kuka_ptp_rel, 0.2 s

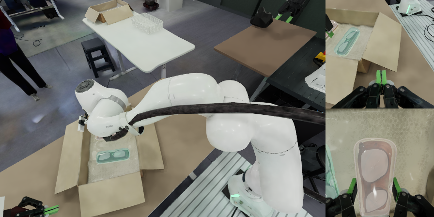R joints 23 36 10 -81 -7 115 -23, 615 -41 47, -1 0 -100, 85 -53 -1, 61. L joints -80 -41 78 -138 -17 120 108, 422 254 146, -20 -79 -58, -97 24 0, 0. Camera 154 1 752, 47 -40 -79, -65 -76 0

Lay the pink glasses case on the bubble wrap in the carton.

R: PTP_REL {A1 0.02, A2 0.30, A3 -0.05, A4 -0.38, A5 -0.06, A6 0.69, A7 0.05}
R: GRIP(21.7)
